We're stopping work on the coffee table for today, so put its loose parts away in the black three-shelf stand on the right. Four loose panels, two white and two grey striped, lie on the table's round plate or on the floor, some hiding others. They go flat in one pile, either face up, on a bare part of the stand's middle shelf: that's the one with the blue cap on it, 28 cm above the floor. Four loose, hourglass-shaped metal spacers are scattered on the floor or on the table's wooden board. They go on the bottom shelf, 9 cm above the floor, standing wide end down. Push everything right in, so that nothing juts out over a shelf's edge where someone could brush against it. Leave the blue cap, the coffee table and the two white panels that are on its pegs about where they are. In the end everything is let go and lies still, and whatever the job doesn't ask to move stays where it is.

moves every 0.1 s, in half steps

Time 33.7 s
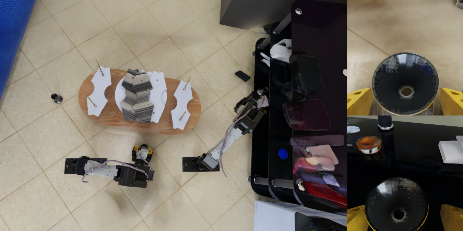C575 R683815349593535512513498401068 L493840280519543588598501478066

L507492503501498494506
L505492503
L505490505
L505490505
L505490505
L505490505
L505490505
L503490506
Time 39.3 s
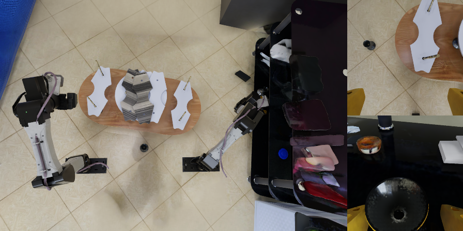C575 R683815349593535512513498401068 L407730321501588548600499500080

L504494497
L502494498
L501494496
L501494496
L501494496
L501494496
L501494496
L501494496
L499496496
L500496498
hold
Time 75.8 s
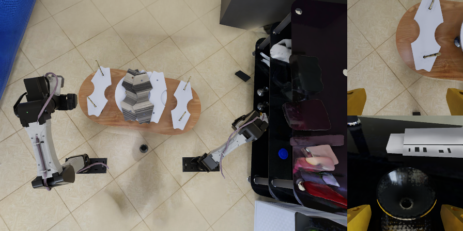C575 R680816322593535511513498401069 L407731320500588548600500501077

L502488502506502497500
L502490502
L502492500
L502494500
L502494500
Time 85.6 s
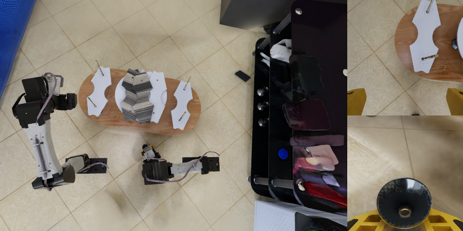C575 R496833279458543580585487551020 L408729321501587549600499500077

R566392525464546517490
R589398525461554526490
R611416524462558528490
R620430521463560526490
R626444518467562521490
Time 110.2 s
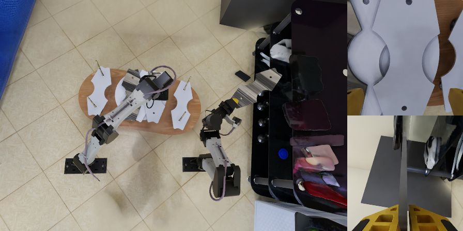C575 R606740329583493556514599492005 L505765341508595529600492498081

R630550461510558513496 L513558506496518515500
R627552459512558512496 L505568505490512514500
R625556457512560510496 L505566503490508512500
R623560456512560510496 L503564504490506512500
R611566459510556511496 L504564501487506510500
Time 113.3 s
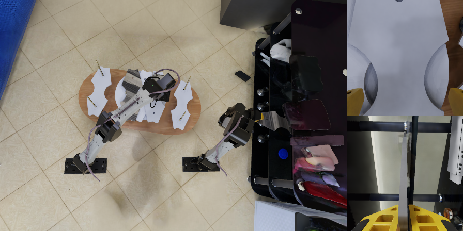C575 R655772317599501485499600497005 L508779345505596528600497493081

R549512503498492502496 L492558499491498507500
R541512502496492503496 L492544499493498507500
R523504503498494502540 L494538501493498505500
R509500505502496500540 L494538501495498505500
R503500504502498500536 L494536501495498505500
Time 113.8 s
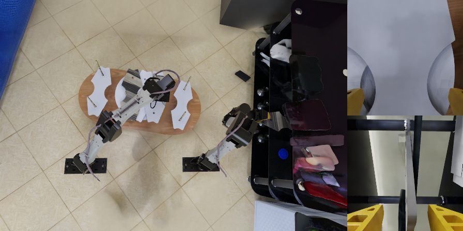C575 R660772317599501486499600497046 L508781345504596528600497493081

R502502502500498500513 L492534499493498505500
R500504500500498500506 L494528501495498505500
R500506500 L494528501495498505500
R500506500 L494528501495498505500
R500508500 L494528501495498505500
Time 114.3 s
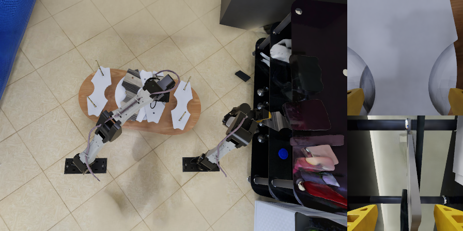C575 R660771317599500486499600498055 L508782345504596528600498493081

R500508500 L494528501495498505500
R500508500 L494528501495498505500
R500508500 L496522501495498505500
R500508500 L498514500
R500508500
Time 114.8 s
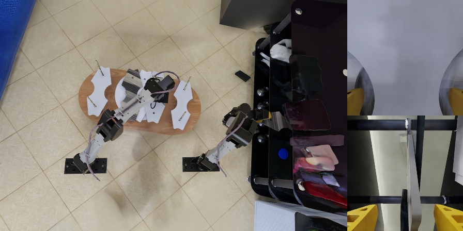C575 R660771317599500486499600498055 L506786344500597524600501494081

R500508500 L505490505
R500506500 L505490505
R500504498 L505490505
R500504498 L505490505
R500504498 L505490505
R500504498 L505490505
R500504498 L505490505
R500504498 L505490505
R500504498 L505490505
R499504496 L505490505
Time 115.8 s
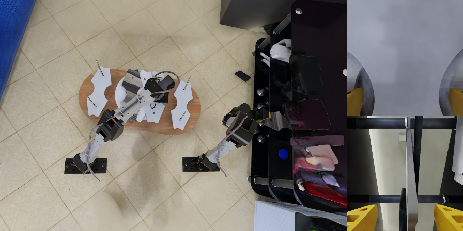C575 R661772318599501487499600498055 L506786344500597524600501494081

R499504496 L505490505
R473496492 L505490505504500497462
R444490488498504500500 L505490505504500497462
R418488490 L505490505502500498482
R402476494504506497500 L505490505502500498483
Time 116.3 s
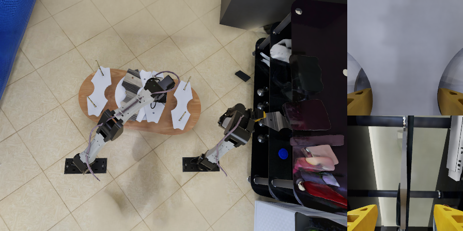C575 R652773318599501490499600496055 L506786344500597524600501494061

R403474500502492500500 L505490505504500497483
R408476505498478502500 L505490505
R403460514494462501500 L505488505500498498490
R395448526492452499500 L505486505498496500490
R386434537492442497500 L499444506504480487490
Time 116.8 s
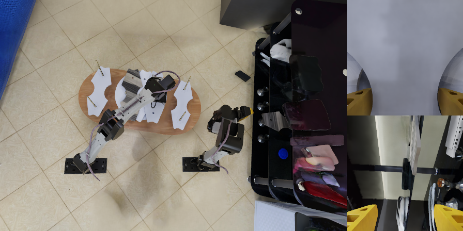C575 R631767322599502512499600491055 L506786344499597522600502496061

R381430542493438495500 L491402507512464474490
R379426542495438495500 L467360509519444465490
R379428540493438493500 L449320508524430456490
R378428534495438491500 L432300508530422453490
R376430526496438488500 L422306503532418453490
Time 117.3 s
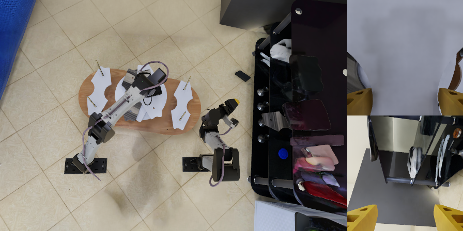C575 R606752331585501553506599489055 L497765346505595532593484532061

R377436518496438486500 L419336496526422458490
R378438512496438484500 L422362489521428461490
R379444503498436484500 L434386489517440467490
R378448498498436484500 L441402486516448471490
R379454489500436484500 L461422485513464476490
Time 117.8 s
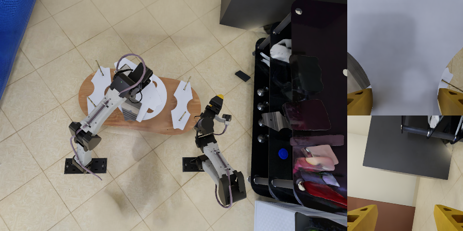C575 R581741332554496584518598493055 L484744347508589544568462563061

R380458483502436484500 L473438484511476478490
R383456477504436483500 L484452486508486485490
R383458473506436483500 L490458489508494489490
R384456466508436483505 L495460491509498491490
R383458462508436483505 L495460491509500493490
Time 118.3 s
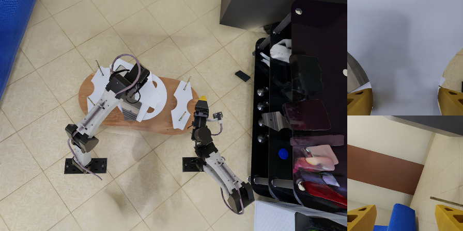C575 R558734327514492599528596503059 L482742346508589545561459568061

R385462458508436483500 L495460491509500493490
R386464454510436484500 L495460491509500493490
R386482454508436485500 L495460491509500493490
R388498452506434483500 L495460491509500493490
R386516454501434480500 L495460491509500493490
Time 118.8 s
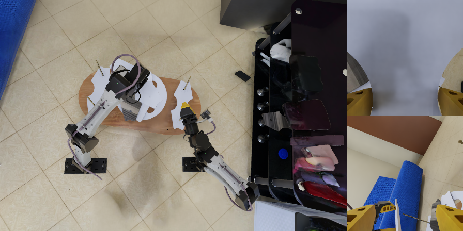C575 R537734320471492596534592518060 L482742346508589545561459568061

R382526455499432478500 L495460491509500493490
R387518462499434480500 L495460491509500493490
R394504469502436484500 L495460491509500493490
R408488479504440489500 L495466491507502493490
R417474488507444493500 L497476494505502495490
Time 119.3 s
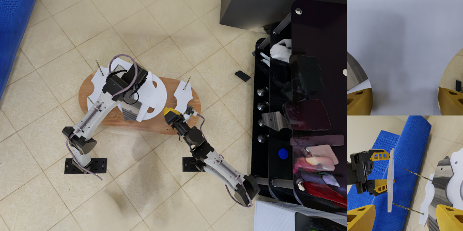C575 R517741316437502577537589527060 L481738345511587549559455567061

R426470509508464497500 L500492498
R429470525508480499500 L502504502
R444470528506490501500 L502506502
R457474524505492503500 L502506502
R475466510507494505500 L502506502
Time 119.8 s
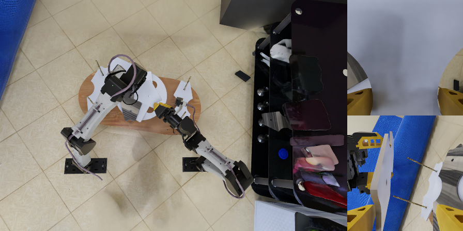C575 R506742322429506570536588530060 L481737345511586549559454567061

R486466500507496505500 L502506502
R493466497507496505500 L502506502
R493466497507498505500 L502506502
R493466497507498505500 L502504502
R496466499507498505500 L502504502
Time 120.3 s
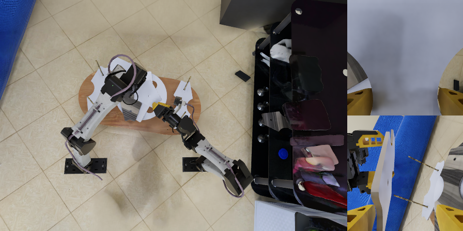C575 R505742322428506569536588530060 L481737345511586549559454567061

R495468497507498505500 L502504500
R495468497507498505500 L502504502
R496468499507500505500 L502504502
R496468499507500505500 L502504500
R496468499507500505500 L502504502
R496468499507500505500 L502504502
R496468499507500505500 L502504502
R498474498505500505500 L502504502
R500482498 L502504502
R502490498 L502504500
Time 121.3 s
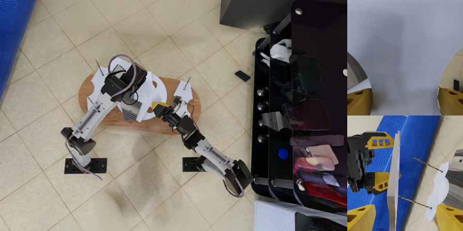C575 R504739322427503568534588532060 L481737345511586549559454567061

R502490498 L502504502
R502490498 L502504502
R502490498 L502504500
R502490498 L502504502
R502490500 L502504500
R502490500
R502490500
R502492498
R502492500
R502492500
R502492500
R502492498
R502494500
R502494500
R502494498
R502494500
R502494500
R502494500
R495492507
R486488514
R482490517
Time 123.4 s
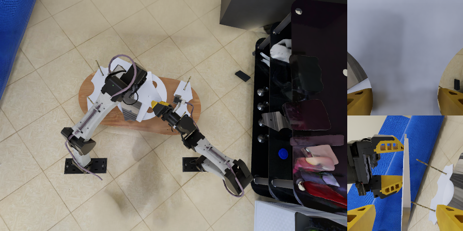C575 R503736323427501568532588534060 L481737345512587549559455567061

R482502517
R488510512498500498460
R491512509498500498460
R495512505498500498461
R496510503498500498479
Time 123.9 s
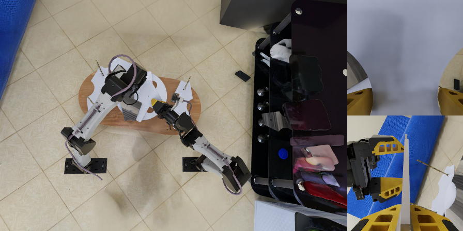C575 R501736324427501568531589533005 L482737345512586549559454566061

R498508502498500498494
R498512502501500494495
R498512502503500492495 L500502498498498500525
R498512502503502492495 L500502498498498500525
R498512502501502494496 L500500498500498500517
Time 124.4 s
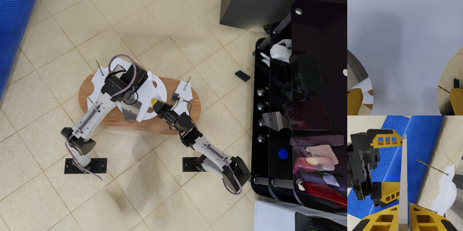C575 R501736324427501568532589533005 L482737345512586549559454566084

R498510502
R499510504
R499510504
R499508504
R500508502
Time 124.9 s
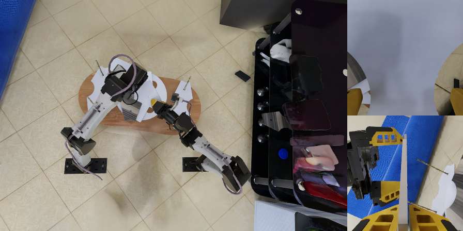C575 R501736324427501568532589533005 L482737345512586549559454566085

R501506504 L506492497500500500500
R501506504 L509480495502502500500
R501506504 L511482494500502500500
R501506504 L516488500500502502500
R517508493500508500496 L508474487502502500500
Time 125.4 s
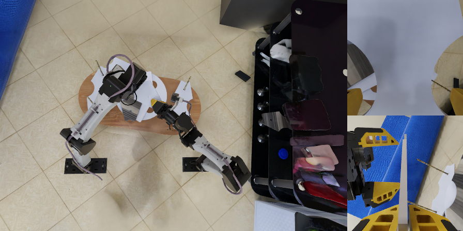C575 R501736324427501568532589533005 L480734343512587548560455566085

R536508483499516504496 L503454477504500497500
R562508481497530508496 L491460465502500498500
R585512484497542508496 L484468462502500500500
R607512502496554511496 L481488464494512503500
R628510516496564515496 L481500468491524505500
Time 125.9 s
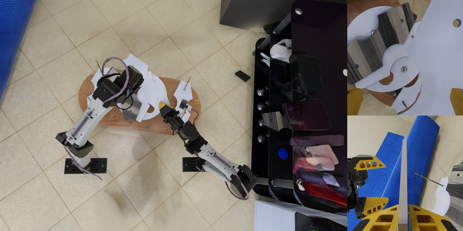C575 R512733321442495581533590529005 L477728336512587547561456566085

R639506522496568517496 L494532489483534511500
R643508526496570517496 L503560504478540517500
R647510527496570517496 L506570515478542517500
R648514529496572517496 L511578523478544517500
R647518525496570517496 L514582524478546517500
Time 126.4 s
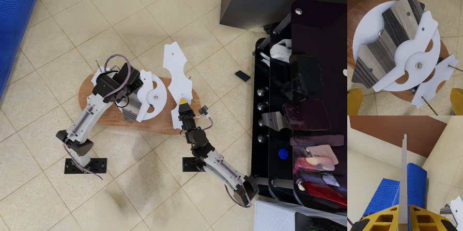C575 R537729325481488597532593518005 L475735337513592537576467555085

R645522521498568516496 L514580526480546515500
R643530522496566517496 L512580527480546515500
R637542522494566513496 L510582527480546513500
R634550517494564513496 L510584527482546513496
R633552511494562515496 L508584525482546513500
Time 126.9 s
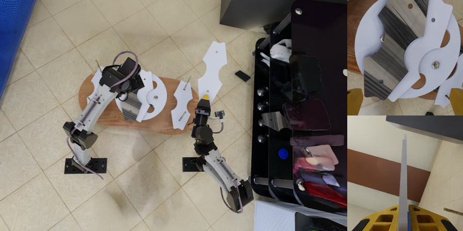C575 R565729330527486595527596506005 L475748341512596525590479537082

R634556505494562515496 L507582523481546511500
R633552499496562517496 L505582523481546511500
R632556493496560515496 L508574525485544508500
R633558487498560514496 L510564527489542506500
R633552481502560516496 L509558521489540506500
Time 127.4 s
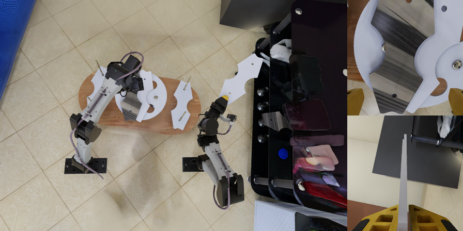C575 R591735332565490575519598497005 L474759345508599515598490516081

R632548475504560516496 L507556517489536506500
R631550469504560516496 L508550515488532504500
R631550467506560515496 L510546511488526504500
R630548463510560513496 L510546511488518504500
R628546461512560512496 L510544511488512502500
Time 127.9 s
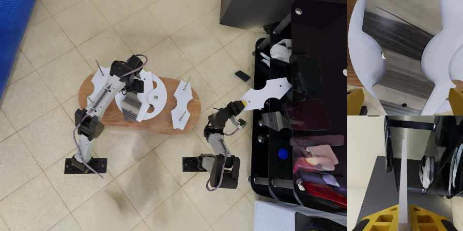C575 R616743327589494546510599494005 L474767346505600508600495502081

R623552458510560511496 L510540511490508501500
R621558454512560510496 L509538509490506499500
R607562456512556510496 L503520506496502501500
R595566460509554509496 L497506505500498502500
R574560467511546506496 L496504503
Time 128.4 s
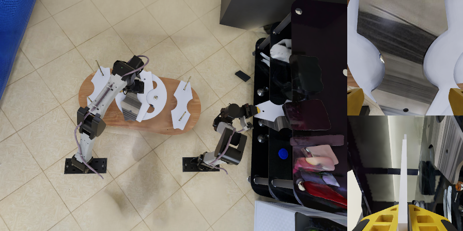C575 R641756321600499505502600496005 L474770346503600505600497500081

R558560471509540505496 L498504502
R533550479505530503496 L498504502
R518542487501522504496 L498502502
R508526489498514502496 L498502502
R506514489500508502496
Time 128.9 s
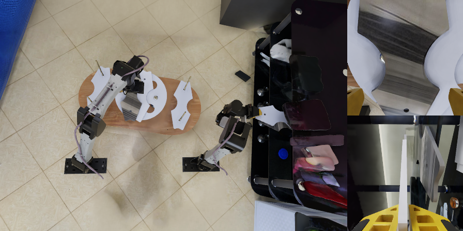C575 R647764320600500490499600498005 L474771346503600505600497500081

R504510487
R504508489
R504508489
R504508489
R504508489
R504508489
R504508489
R504508489
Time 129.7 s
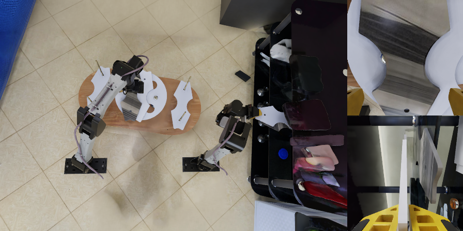C575 R647764320599501489499600498005 L474771346503600505600497501081

R503506492
R501506494
R499506496
R499506496
R499506496
R499506496
R499506496
R499506496
R499506496
R499506496
R500506498
R503530495492498501496 L502516500496500501500
R505552493486494504496 L500528500494500503500
R526552496486494504496 L500550500490500503500
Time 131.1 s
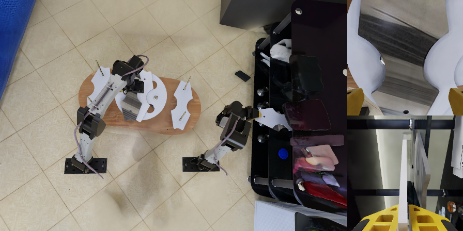C575 R648767318599501487499600498005 L474771346503600506600497501081

R545534504492494501496 L500572498487498506500
R556516508498492500496 L499578496487498506500
R556510512498492500496 L499574492487500506500
R546508513496490501496 L499556490490500503500
R539510515496490503496 L499544492492500503500
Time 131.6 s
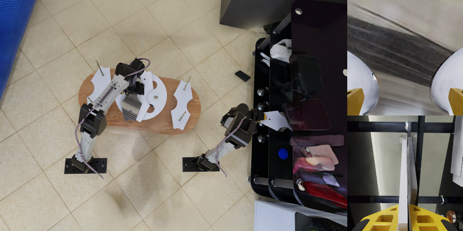C575 R658771316599501486499600497005 L474782347501600502600499501081

R522504511498494500540 L499532492492500503500
R509498509502496500540 L499522494494500501500
R503500510502496500536 L501520494
R503496510502496500513 L499520494494500503500
R503496510502496500506 L499516494494500503500
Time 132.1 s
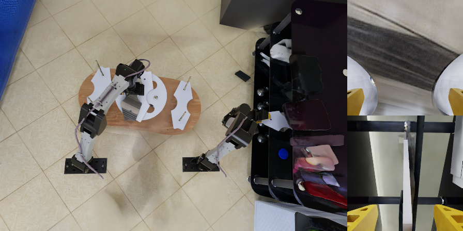C575 R660772316599502486498600497055 L474783347501600502600499502081

R503496510 L499516494
R503494510 L501516494
R503494510 L501516494
R503494510 L501516494
R503494510 L501516494
R503494508 L501516494
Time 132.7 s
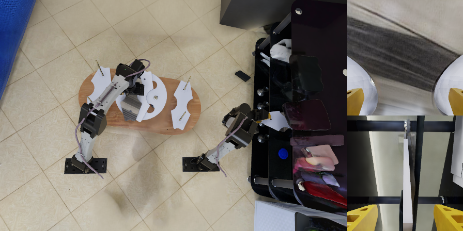C575 R660771316599502486498600498055 L474783347501600502600499502081

R501496506 L501514494
R501496504 L501510496
R501496504 L501506496
R501496504 L501506496
R501496504 L501506496
R500496502 L501506496
R500496502 L501504496
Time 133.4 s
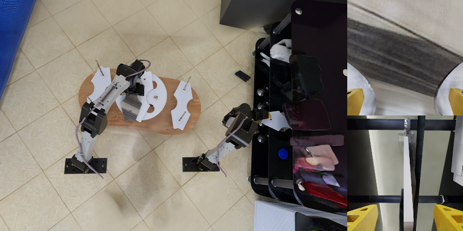C575 R660771317599502487498600498055 L474785347500600500600500502081

hold
hold
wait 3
R473492496502502498500 L500502500
R444486492502504498500 L500504500
R416490492 L500506500500500500462
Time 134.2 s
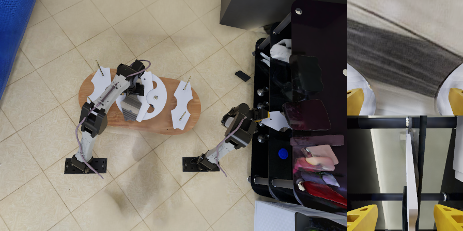C575 R656770318599501489499600500055 L474785347500600500600500502071

R398496493498506500500 L500508498500500500462
R398498497492492503500 L498508498500500500482
R403498502489478506500 L498508498498500500483
R397478511486462504500 L498506498498500502483
R388464522486450502500 L500506498
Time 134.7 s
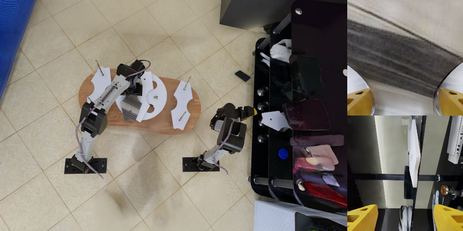C575 R636767321600502504498600495055 L474785347500600500600500502061

R381450531488442498500 L500484500500498500490
R380446538487438496500 L501462504502496498490
R379446540487436494500 L507428507510482486490
R376446538487436492500 L516398516521468475490
R375446532488436488500 L522366513525450466490
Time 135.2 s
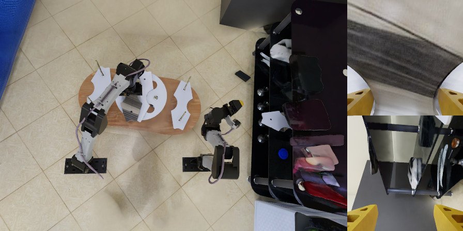C575 R611752329589500545503600492055 L474782345502600498599498511061

R374450526488436486500 L524328513532436457490
R373456518488438484500 L531304508535430450490
R374458512489438483500 L536302499533428449490
R377464504491438481500 L532320495529430449490
R378466498493436481500 L525338494525434452490
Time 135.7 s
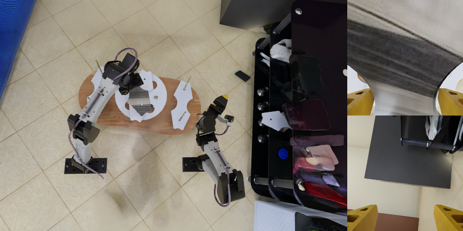C575 R587739332562495578514599495055 L478754347522596519583472548061

R378472492493436479500 L515360494523442460490
R377478488495436479500 L509372495524450468490
R378478483499436478505 L507406495516462473490
R379476477501436478505 L505432495509472478490
R381478473501436478500 L501448496508484485490
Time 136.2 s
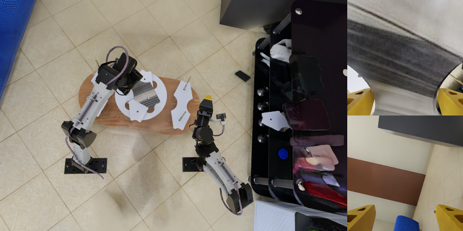C575 R564731327523490597524597504059 L480744347527592529562460567061

R380476469503436477500 L501450496510492488490
R380480465505434479500 L501450496513496490490
R379482461505434479500 L502452498513498492490
R377500459503434477500 L501452496513500492490
R377514457503434477500 L501450496513500492490
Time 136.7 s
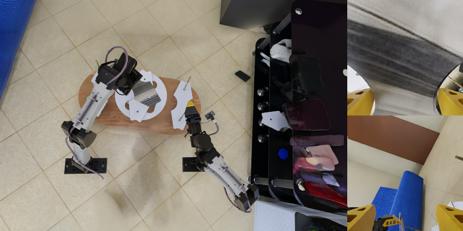C575 R542730320481490598531594516059 L480744347527592529560460570061

R377524459503432477500 L501452496513502492490
R375534462500432476500 L502450498513502492490
R378534469500434474500 L502450498513502492490
R383524475500434476500 L502450498515502492490
R398510482503440479500 L502454498513502492490
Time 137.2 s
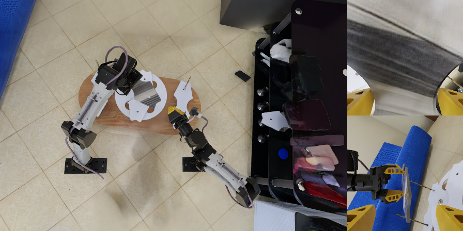C575 R521736316443498582535590527059 L480743347528592529560460570061

R407496489506444485500 L499456496513502494490
R421490512507462491500 L499454496513502494490
R425492529505478495500 L499454496513502494490
R440500529502488498500 L501454496513502492490
R455510525495492497500 L501454496513502492490
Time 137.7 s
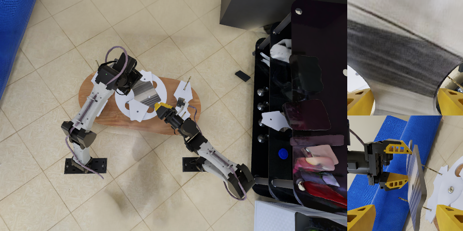C575 R507738321429502570535588532059 L480743347528592529560460570061

R473500510498494500500 L501454496513502492490
R484492502 L499454496513502494490
R490488497 L499454496513502494490
R490490499 L499456496513500494490
R490490499 L501456496513502494490
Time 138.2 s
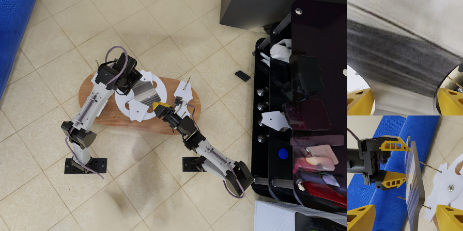C575 R505739321428504569535588531059 L480743347528591529559460569061

R492490499 L501458496513502494490
R492490499 L501458496511502492490
R492490499 L501460496511502494490
R492490499 L499462496511502494490
R492490499 L499460496511500494490
R492488499 L499462496511502494490
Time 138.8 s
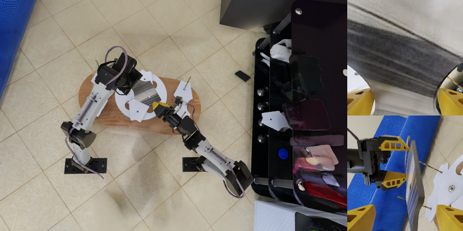C575 R505739322428503569534588532059 L480743347528591530559459569061

R492492499 L499462496511502494490
R496494501 L499462496511502494490
R496498501 L499462496511500494490
R496498499 L499462496511500494490
R496498499 L499468494508502497490
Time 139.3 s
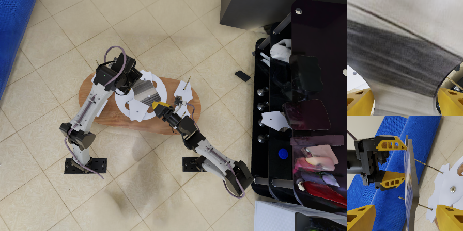C575 R505738322428502569534588532059 L480740347529590532559457568061

R496496501 L499476496506502497490
R496498501 L502480498506502497490
R496498499 L502480498506500497490
R498498498 L500480498
R498498498 L500480498
R498498498 L502480498506502497490
R498498498 L502480498506502497490
R498496498 L502480498
L500480498
L500480498
L502480498
R492520499500498498500 L500490498502500500490
R486544500497498494500 L500500500500500500490
R482554503495498493500
